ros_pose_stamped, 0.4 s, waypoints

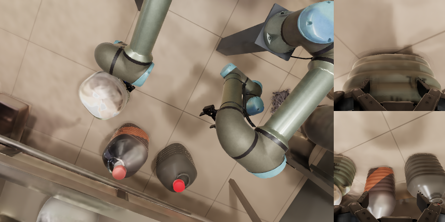R -479 -282 458, -62 30 -72, -43 -90 0, 88. L -538 242 115, -48 28 -83, -49 -87 -1, 87. Camera -314 85 1531, -18 -14 -97, 43 -90 5
right_pose: {position: {x: -0.4795, y: -0.2820, z: 0.4580}, orientation: {x: -0.904, y: 0.207, z: 0.364, w: 0.084}}
right_gripper: {position: 0.0875}
left_pose: {position: {x: -0.5379, y: 0.2425, z: 0.1146}, orientation: {x: -0.926, y: 0.242, z: 0.280, w: 0.077}}
left_gripper: {position: 0.0873}

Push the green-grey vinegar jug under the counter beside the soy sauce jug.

right_pose: {position: {x: -0.4793, y: -0.2820, z: 0.4581}, orientation: {x: -0.905, y: 0.210, z: 0.361, w: 0.087}}
right_gripper: {position: 0.0876}
left_pose: {position: {x: -0.5541, y: 0.2498, z: 0.1245}, orientation: {x: -0.921, y: 0.248, z: 0.290, w: 0.078}}
left_gripper: {position: 0.0871}
